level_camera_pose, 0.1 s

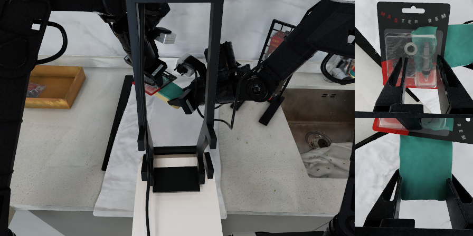R 10 429 445, -66 59 47, 58 0 81, 46. L -54 398 476, 23 94 24, 75 -1 -66, 32. Camera 579, 2 76 65, 100 -2 0
R502607361434559547558500581046 L486600369523594524575499434032

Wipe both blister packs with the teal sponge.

R507607358434559546557501582001 L486599370523594525575500434000
